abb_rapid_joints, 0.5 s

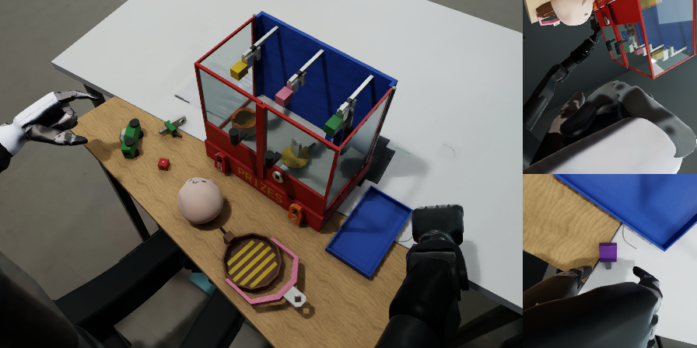R joints -63 -42 62 48 -42 -21 8, 622 -339 53, 15 -15 -98, 77 64 2, 53, tips -22 96 167, -25 169 181, -27 98 112, -47 103 114, -63 103 107. L joints 15 26 17 -32 -6 8 -8, 329 272 165, 39 -90 19, 83 43 34, 73, tips 47 93 160, 48 186 161, 42 111 102, 62 113 95, 78 117 89. Camera 156 -340 821, 40 37 -84, 68 -74 0
T_ROB_R: MoveAbsJ [-62.6,-42.5,61.9,48.1,-41.9,-20.8,8.5], vmax, fine, tool0;
T_ROB_R: g_MoveTo 53.2;
T_ROB_R: Set_thumb [-22.1,96.5,166.8];
T_ROB_R: Set_index [-24.9,168.5,180.8];
T_ROB_R: Set_middle [-27.0,97.7,112.0];
T_ROB_R: Set_ring [-46.5,102.7,113.6];
T_ROB_R: Set_little [-63.4,102.8,107.1];
T_ROB_L: MoveAbsJ [14.6,25.6,16.7,-32.2,-6.3,7.5,-8.0], vmax, fine, tool0;
T_ROB_L: g_MoveTo 73.0;
T_ROB_L: Set_thumb [47.3,92.7,159.7];
T_ROB_L: Set_index [48.5,185.6,161.0];
T_ROB_L: Set_middle [41.9,110.8,102.4];
T_ROB_L: Set_ring [61.7,113.0,95.2];
T_ROB_L: Set_little [77.5,117.3,89.1];

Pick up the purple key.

T_ROB_R: MoveAbsJ [-62.4,-40.0,69.7,53.3,-38.8,-19.3,1.6], vmax, fine, tool0;
T_ROB_R: g_MoveTo 50.2;
T_ROB_R: Set_thumb [-22.1,96.3,166.8];
T_ROB_R: Set_index [-24.9,168.7,180.8];
